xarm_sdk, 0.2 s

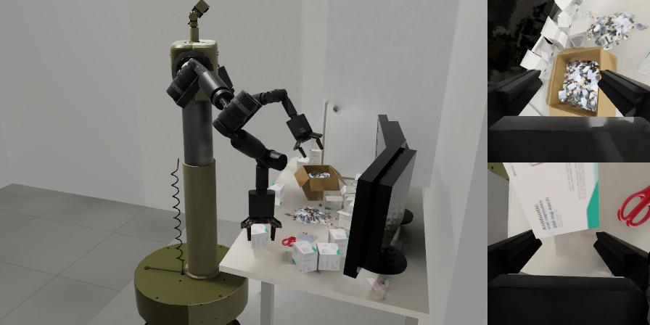R 314 -490 43, 0 1 -100, 100 -2 0, 76. L 613 30 207, 41 -50 -76, -90 -13 -41, 78. Base. Camera 181 -1942 888, 4 94 -34, 100 -5 0
right.set_servo_cartesian([313.6, -490.5, 42.5, -179.8, -0.7, 89.1])
right.set_gripper_position(835)
left.set_servo_cartesian([612.9, 30.0, 206.9, -151.7, -30.6, -97.2])
left.set_gripper_position(850)
base.move(0.0, 0.0, 0.0)

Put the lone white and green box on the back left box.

right.set_servo_cartesian([317.8, -484.9, 41.8, -180.1, -0.7, 96.6])
right.set_gripper_position(850)
